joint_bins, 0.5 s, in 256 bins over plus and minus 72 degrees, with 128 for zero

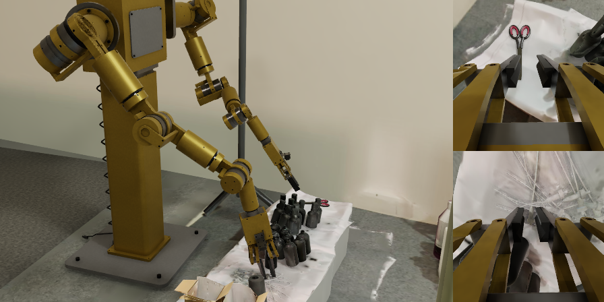R joints -53 79 89 -21 17 46 60, 566 -277 23, 21 12 -97, -85 -47 -24, 18. L joints 62 90 -34 -55 11 69 -89, 529 278 91, 53 14 -83, 30 -95 2, 26. Camera 926 -1684 966, -31 89 -34, 94 34 0

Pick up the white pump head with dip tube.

130 129 131 134 127 124 126 51 128 128 128 128 128 128 128 77
